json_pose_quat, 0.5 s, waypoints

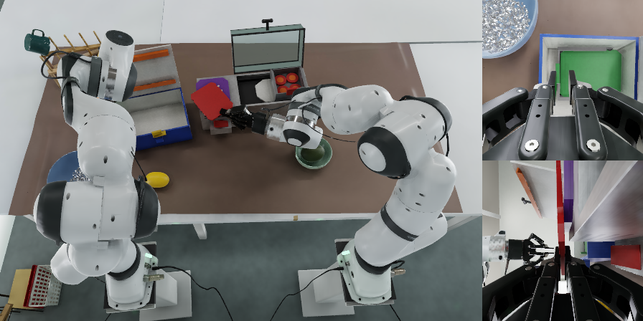R 465 73 146, 35 94 0, 0 1 -100, 7. L 424 467 197, -9 42 -90, 97 25 2, 16. Camera -230 27 1163, 44 -1 -90, -2 -100 0
{"right": {"position": [0.465, 0.073, 0.146], "rotation": [0.698, -0.694, 0.125, -0.123], "gripper": 0.007}, "left": {"position": [0.424, 0.467, 0.197], "rotation": [0.168, -0.595, -0.774, -0.140], "gripper": 0.016}}

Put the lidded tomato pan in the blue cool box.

{"right": {"position": [0.460, 0.052, 0.198], "rotation": [0.701, -0.697, 0.109, -0.106], "gripper": 0.000}, "left": {"position": [0.439, 0.346, 0.226], "rotation": [0.092, -0.622, -0.774, -0.074], "gripper": 0.032}}
